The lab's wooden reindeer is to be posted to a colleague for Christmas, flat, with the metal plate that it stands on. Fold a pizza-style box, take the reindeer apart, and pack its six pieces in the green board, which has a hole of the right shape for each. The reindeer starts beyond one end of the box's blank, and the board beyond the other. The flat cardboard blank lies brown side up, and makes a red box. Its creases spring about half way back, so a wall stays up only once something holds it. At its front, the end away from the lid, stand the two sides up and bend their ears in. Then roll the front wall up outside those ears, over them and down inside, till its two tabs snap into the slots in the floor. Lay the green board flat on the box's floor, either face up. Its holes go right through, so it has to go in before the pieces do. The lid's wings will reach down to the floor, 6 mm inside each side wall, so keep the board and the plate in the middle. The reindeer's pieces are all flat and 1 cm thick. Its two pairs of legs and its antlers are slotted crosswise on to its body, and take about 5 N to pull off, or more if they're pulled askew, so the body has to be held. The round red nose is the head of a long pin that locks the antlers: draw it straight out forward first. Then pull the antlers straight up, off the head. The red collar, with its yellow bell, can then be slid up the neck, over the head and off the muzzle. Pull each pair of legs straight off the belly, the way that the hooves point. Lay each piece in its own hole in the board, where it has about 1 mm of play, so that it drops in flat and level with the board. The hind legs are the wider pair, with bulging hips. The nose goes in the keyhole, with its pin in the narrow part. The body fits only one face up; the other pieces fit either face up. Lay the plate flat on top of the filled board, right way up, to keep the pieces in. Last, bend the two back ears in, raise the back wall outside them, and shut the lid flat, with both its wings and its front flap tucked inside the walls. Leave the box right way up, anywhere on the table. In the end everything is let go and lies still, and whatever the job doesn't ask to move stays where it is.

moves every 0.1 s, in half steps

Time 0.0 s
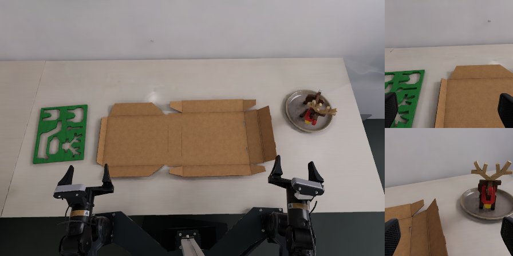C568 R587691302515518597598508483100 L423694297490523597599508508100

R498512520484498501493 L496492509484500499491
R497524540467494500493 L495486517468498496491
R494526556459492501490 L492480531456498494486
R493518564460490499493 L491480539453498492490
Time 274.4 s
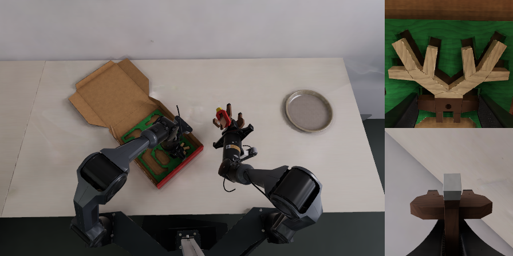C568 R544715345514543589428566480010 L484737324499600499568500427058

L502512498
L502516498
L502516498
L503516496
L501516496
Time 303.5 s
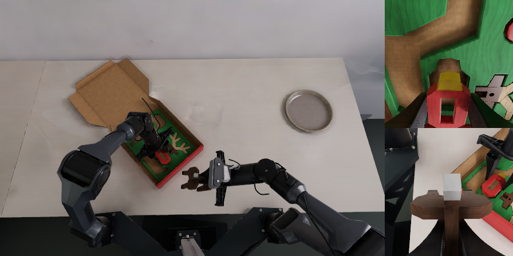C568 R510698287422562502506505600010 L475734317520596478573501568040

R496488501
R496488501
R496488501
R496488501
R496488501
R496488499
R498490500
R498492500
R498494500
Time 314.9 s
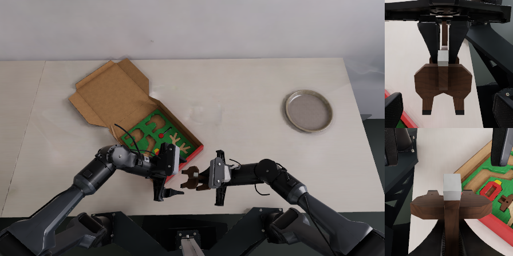C568 R510696287421561503506504600010 L499686287570571492493495400090

L511516506
L507512505
L507510505
L506510503
L506510503
L505510505
L505510505
L505510505
L505510505
L505510505
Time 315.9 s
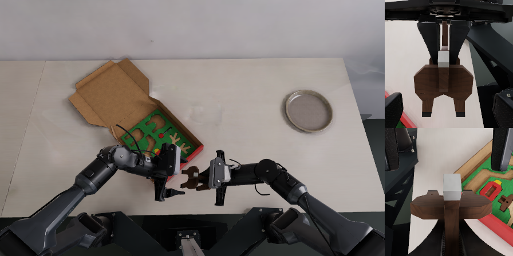C568 R510696287421561503506504600010 L500687287570571492493495400090

L505510505
L505508505
L504504501
hold
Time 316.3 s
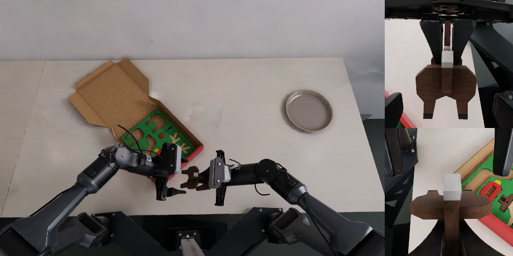C568 R510696287421561503506504600010 L500688288571570492494495400090

hold
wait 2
L510506502502500498500
L518512501503500496500
L520514502
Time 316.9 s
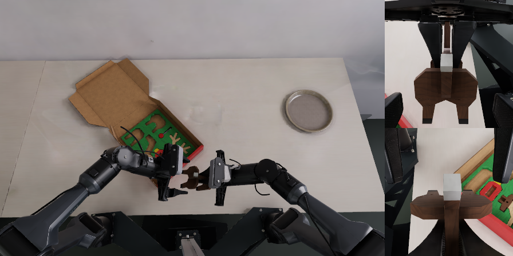C568 R510696287421561503506504600010 L502689288571570493494496400090

L518514501
L516512501
L514510500500500498500
L512510500500500498494
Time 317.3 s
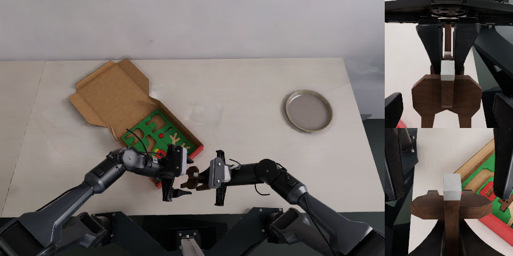C568 R510696287421561503506504600010 L505691288572569493494496400089

L512512500500500498494
L510510500
L506506501
hold
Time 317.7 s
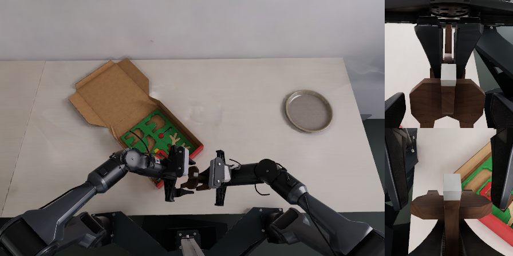C568 R510696287421561503506504600010 L506692288573568493494496400085

hold
hold
L500500500500500500460
L500500500500500500460
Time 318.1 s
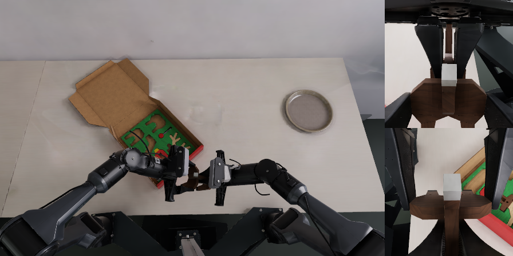C568 R510696287421561502506504600010 L506693288573568493494496400070

L500500500500500500460
L500500498500500500460
L500500500500500500460
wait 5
R504498501 L498502500
R506494501 L494506499
